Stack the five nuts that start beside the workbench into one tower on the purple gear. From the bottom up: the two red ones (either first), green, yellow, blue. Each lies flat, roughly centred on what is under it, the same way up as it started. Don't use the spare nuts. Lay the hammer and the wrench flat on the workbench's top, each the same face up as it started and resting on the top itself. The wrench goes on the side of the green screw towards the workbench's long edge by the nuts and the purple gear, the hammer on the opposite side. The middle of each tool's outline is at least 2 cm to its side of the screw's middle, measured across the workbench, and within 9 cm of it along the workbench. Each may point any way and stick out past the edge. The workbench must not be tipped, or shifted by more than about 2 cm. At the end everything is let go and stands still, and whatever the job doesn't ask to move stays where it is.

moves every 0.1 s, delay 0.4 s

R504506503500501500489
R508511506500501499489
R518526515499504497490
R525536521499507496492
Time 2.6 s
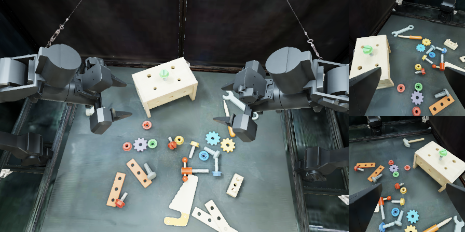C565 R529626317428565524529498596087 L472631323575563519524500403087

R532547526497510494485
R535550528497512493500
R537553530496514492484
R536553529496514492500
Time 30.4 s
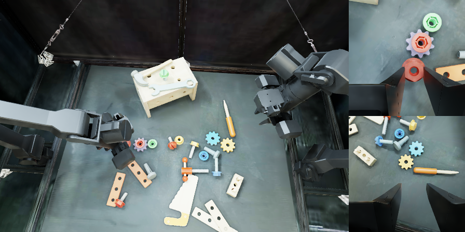C565 R564655320467594493480500598033 L461686311528594517551500414022

hold
hold
hold
hold
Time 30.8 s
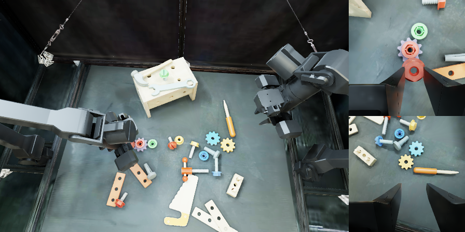C565 R564655320467594493480500598033 L464684309528594517549501413022

L504503502
L508505505
L513510509
L516513511
L514515509
L510515506
L505514502
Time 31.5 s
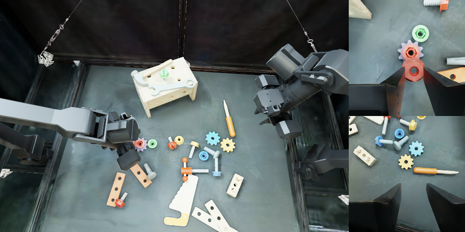C565 R564655320467594493480500598033 L466686311528594517549501413022

L502512501
L500509501
L500505500
L500503499
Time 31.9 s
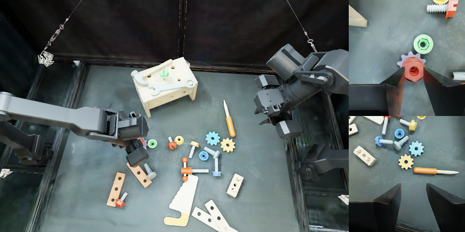C565 R564655320467594493480500598033 L470692314528594517549501413022

hold
hold
hold
L500500501500499499516
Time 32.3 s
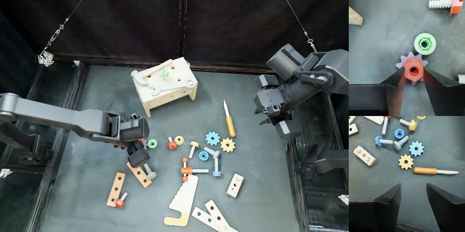C565 R564655320467594493480500598033 L471694314528594517549501413022

L500500501500500499516
L499501500500500500510
hold
hold
hold
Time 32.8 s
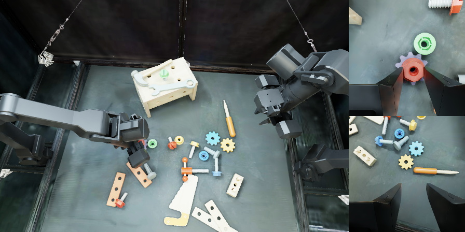C565 R564655320467594493480500598033 L470695314528594517549501413040

hold
L499493499
L498487498
L508483500496507508500
L519483501492514516500
L523489503491518520508
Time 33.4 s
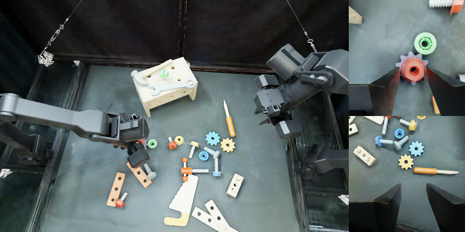C565 R564655320467594493480500598033 L470694314529594517549501413036

L521498502492518520508
L516502503496512514500
L512502502498507509500
L506502500499503504500
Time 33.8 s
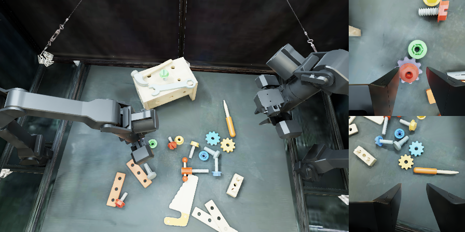C565 R564655320467594493480500598033 L476687314514599506535500406041

hold
hold
hold
hold
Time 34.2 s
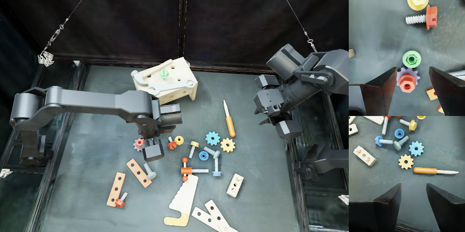C565 R564655320467594493480500598033 L482688315499600500524501403044

L499506500
L499512500
L499519499
L500524499
L501522500
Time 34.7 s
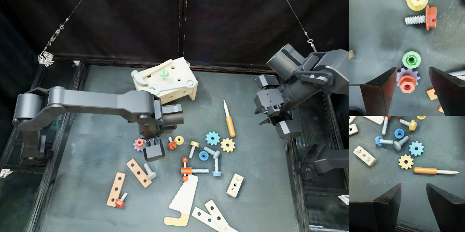C565 R564655320467594493480500598033 L482689315499600501524501403044

L501518500
L500511500
L500507500
L500504500499500501484
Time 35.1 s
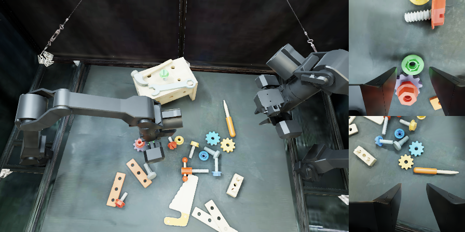C565 R564655320467594493480500598033 L481697314499600501524501403044

L500502500499500501484
L500501500500500500495
hold
hold
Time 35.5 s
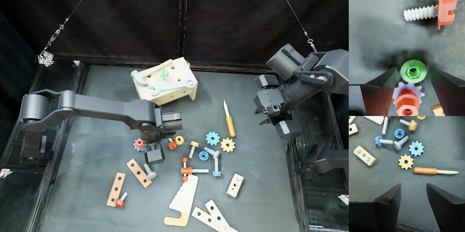C565 R564655320467594493480500598033 L481700314499600500524501403033

hold
L500500500500500500506
L502492500
L504485499
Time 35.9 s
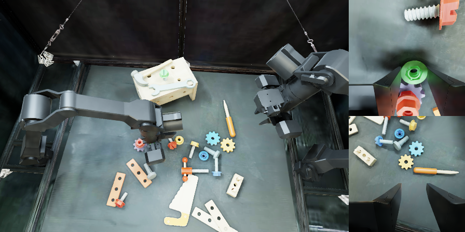C565 R564655320467594493480500598033 L481700314499600500524500403032

L498468497500498500500
L490455495500496500500
L476459496500492500500
L463471498500489500500
L468486499500492500500
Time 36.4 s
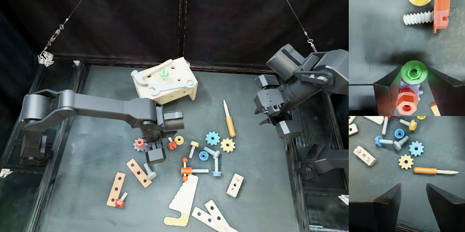C565 R564655320467594493480500598033 L482695314498600500524500403032

L479492500500496500500
L491497500
L497500500
L500500500
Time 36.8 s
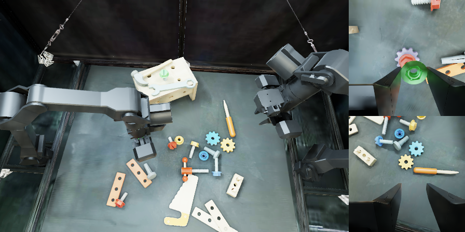C565 R564655320467594493480500598033 L471681313499600500536501407032

hold
hold
hold
hold
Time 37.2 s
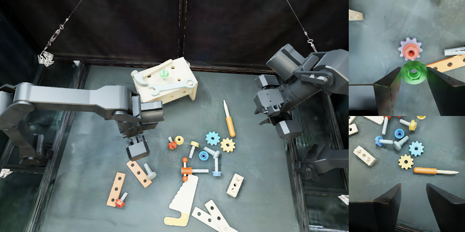C565 R564655320467594493480500598033 L468680313498600500536501407032

L502506501
L504512501
L505518502
L505521502
L503519502
L501515501
L500510500
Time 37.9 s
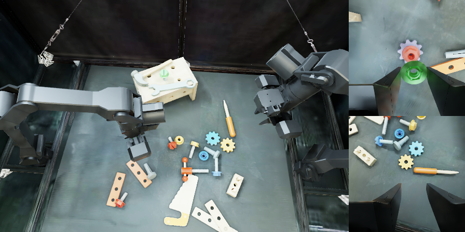C565 R564655320467594493480500598033 L470684313498600500537501407032

L500506500
L500503500
hold
hold
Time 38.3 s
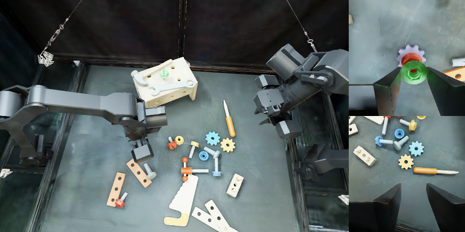C565 R564655320467594493480500598033 L470690314498600500537501407032

hold
hold
L500500500500499500516
L501500500500499500516
L500500500500500500510
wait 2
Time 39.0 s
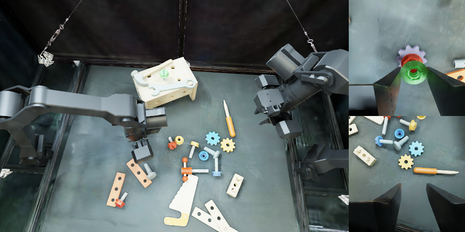C565 R564655320467594493480500598033 L470691314498600500537501407037

hold
L501493500
L501485500
L521482503501495497500
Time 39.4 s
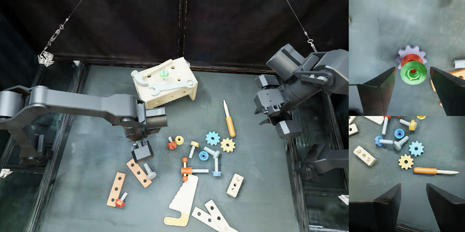C565 R564655320467594493480500598033 L470691314498600500537501407046

L540484505502490495500
L557493507503482492495
L562502507504478491495
L555505508504481492495
L546503507504486494500
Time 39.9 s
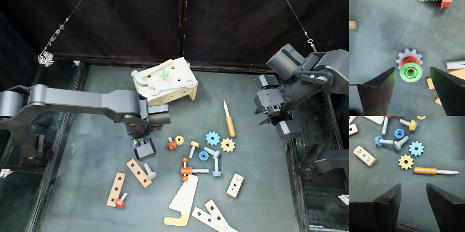C565 R564655320467594493480500598033 L479685315502600501543500410046

L530502504503492497500
L518502502502496498500
L507501501
L503501501
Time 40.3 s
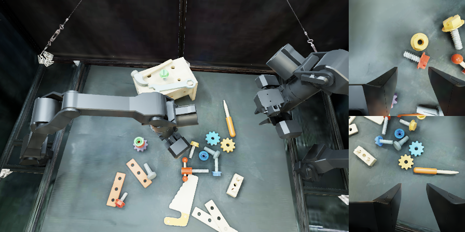C565 R564655320467594493480500598033 L501687317511599509563500423037

hold
hold
hold
hold
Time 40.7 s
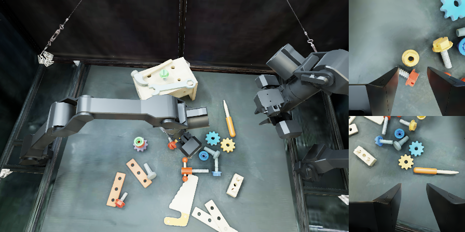C565 R564655320467594493480500598033 L505688317512599511567500426039

L500506501
L501511502
L502519502
L503523503
L503521502
L502517501
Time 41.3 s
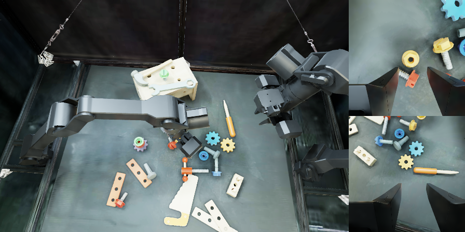C565 R564655320467594493480500598033 L505690317512599511567500426039

L501511501
L501507501
L500503500500501501478
L500501500500500500478
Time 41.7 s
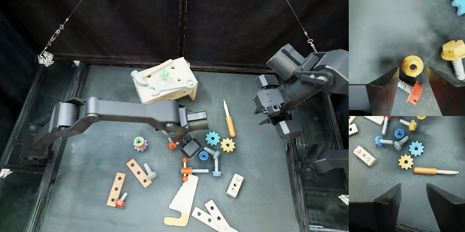C565 R564655320467594493480500598033 L506698318512599512567500426039

L500500500500500500491
L500500500500500500495
L501499500500500500495
L500500500500500500495
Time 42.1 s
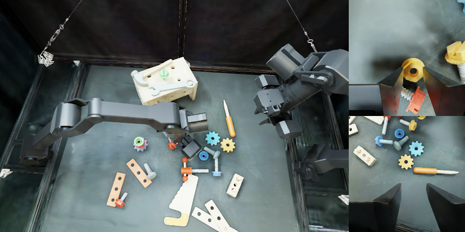C565 R564655320467594493480500598033 L506700318512599511567501425022

L500500500500500500505
hold
hold
hold
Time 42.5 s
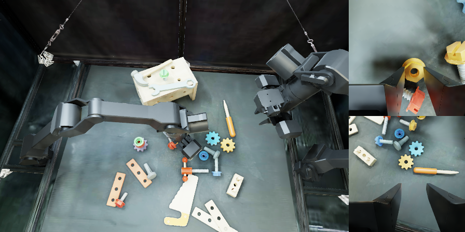C565 R564655320467594493480500598033 L506700318512599511567501425023

hold
L502495502
L503490505
L503477510
L503467514
L483462507500501500500
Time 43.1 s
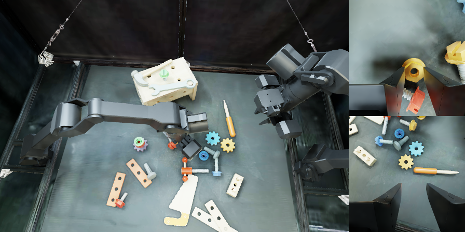C565 R564655320467594493480500598033 L506699319512599512567501425023

L463463498
L448475487500503500500
L443484482500504500500
L442493479500504501500
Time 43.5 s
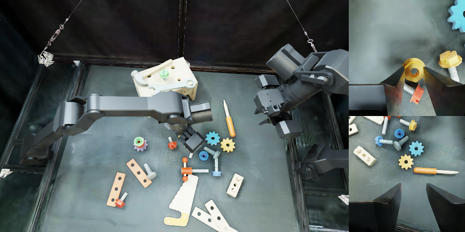C565 R564655320467594493480500598033 L506687323512599512567500426023

L444495478499503501500
L454496482
L463497485500501500500
L476498491
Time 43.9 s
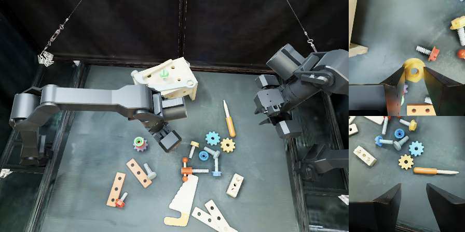C565 R564655320467594493480500598033 L484679317512599511563501423023

L484499494
L493500498
L497500499
hold
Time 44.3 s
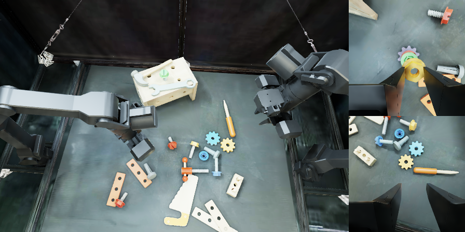C565 R564655320467594493480500598033 L468677311512599511561501421023

hold
hold
hold
hold
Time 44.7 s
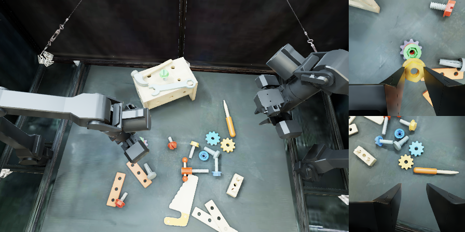C565 R564655320467594493480500598033 L466677311512599511561501421023

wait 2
L504505503
L509509506500501500500
L511516507
L511519507
L507519504
L503517502
L501511500
L500507499
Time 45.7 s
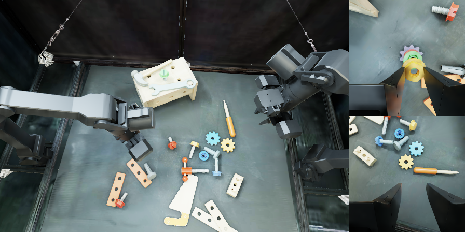C565 R564655320467594493480500598033 L470682313513599511561501421023

L500503499
L500502500
hold
hold
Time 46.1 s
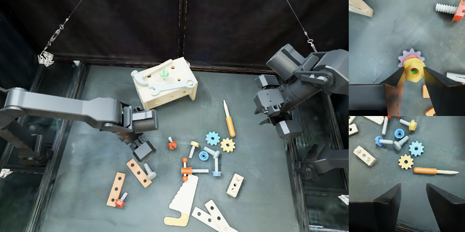C565 R564655320467594493480500598033 L471687314513599511561501421023

L501500500500500500515
L501500500500500500515
L500500500500500500509
hold
hold
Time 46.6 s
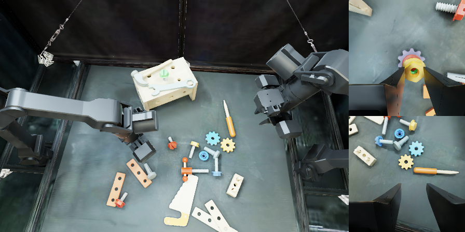C565 R564655320467594493480500598033 L470688314512599511561501421027

hold
hold
L500493499
L499487499
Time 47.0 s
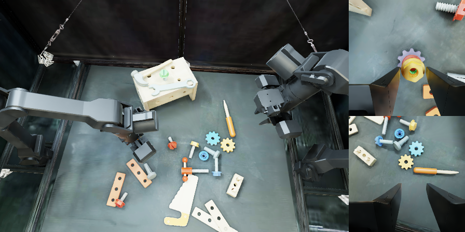C565 R564655320467594493480500598033 L471688314512599511561501421035

L516482495501501498500
L531482491502502496500
L549491487505503493500
L558502487507503491500
L563506487508503489500
L564505487508503488500
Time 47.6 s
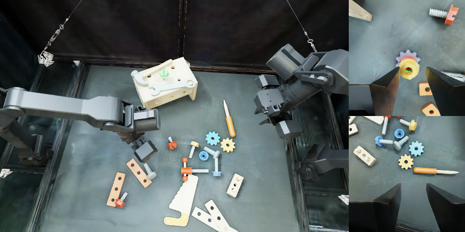C565 R564655320467594493480500598033 L476682312515598511560500420035

L561504487507503488505
L558504487507503489505
L548503489505503492500
L539502492504502495500
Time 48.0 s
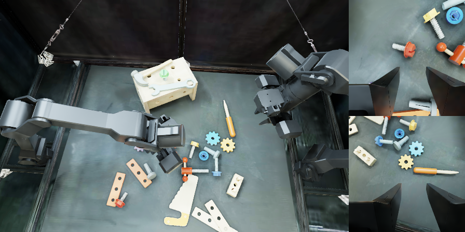C565 R564655320467594493480500598033 L500684306529594520556500417035

L526502495502501497500
L516501496
L507500498
hold
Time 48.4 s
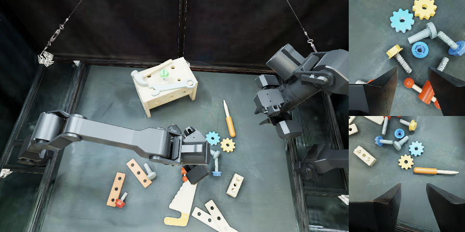C565 R564655320467594493480500598033 L520686301541588525553500415041

hold
hold
hold
L501506502
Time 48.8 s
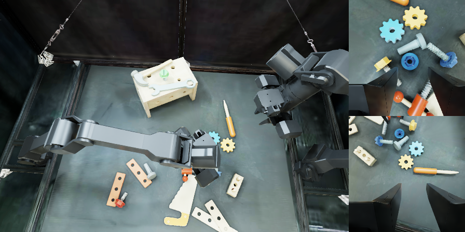C565 R564655320467594493480500598033 L524687300542587525552500415041

L504511504
L506520506
L508524506
L507522504
L506518504
L504511502
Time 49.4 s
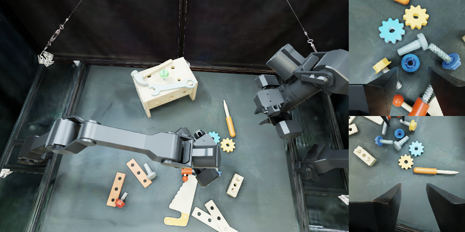C565 R564655320467594493480500598033 L526691301542587526553500415041

L503508501
L501504501500500500487
L501501500500500500487
L500501500500500500495
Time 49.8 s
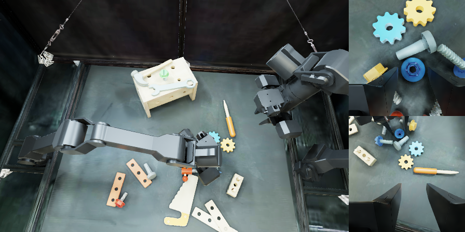C565 R564655320467594493480500598033 L528698303541587526553500415041

hold
hold
L500501500500500500506
hold
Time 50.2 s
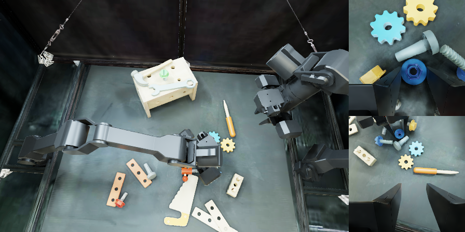C565 R564655320467594493480500598033 L528699303541587526553500415032

hold
L498495499
L497489499
L488475499
L480466498
L461467500
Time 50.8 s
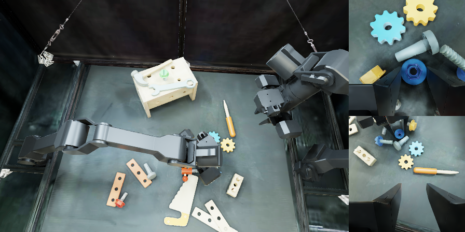C565 R564655320467594493480500598033 L528699303542587526553500415032

L446474502500501500500
L437483503
L436486505500502500500
L435489505
